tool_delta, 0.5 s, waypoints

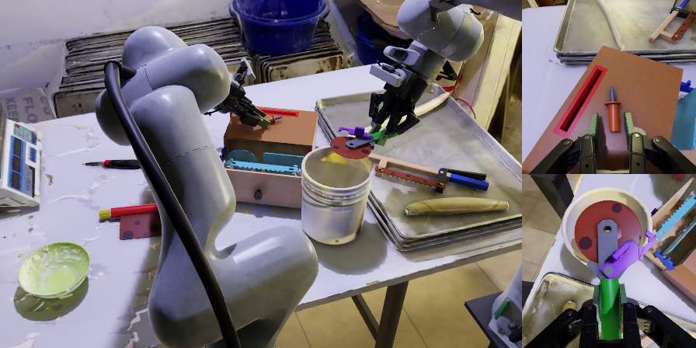R 268 754 1037, -49 79 -37, -60 0 80, 25. L -2 831 1230, 75 62 21, 27 -1 -96, 36. Camera 966, -1 64 77, 100 1 0

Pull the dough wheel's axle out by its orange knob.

R513500491500479501475 L502502471500500500499
